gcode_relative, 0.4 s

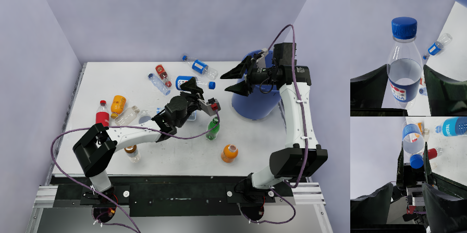R 320 -173 357, 42 79 -45, -23 -39 -89, 55. L 369 -74 284, 81 -58 3, -22 -36 -91, 61. Camera -174 15 951, 51 0 -86, -1 -100 0

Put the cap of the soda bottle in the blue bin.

T1 G91 G1 X6.7 Y12.9 Z-28.3 A2.5 B-1.0 C0.3 S60.6
T2 G91 G1 X0.5 Y-6.8 Z-11.0 A1.9 B1.0 C-1.2 S20.8
